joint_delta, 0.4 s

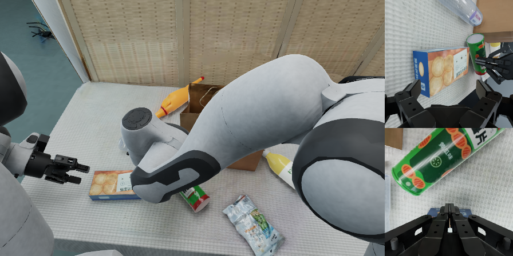R joints 22 23 29 -126 -25 147 107, 355 184 78, 6 1 -100, -99 -13 -6, 1. L joints 22 19 27 -135 -46 100 29, 328 409 98, 10 -82 -57, 8 -56 82, 85. Camera 7 40 789, 63 3 -78, 9 -100 3

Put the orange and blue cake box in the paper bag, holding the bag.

R502507498504496502505499 L501508500506498496500500
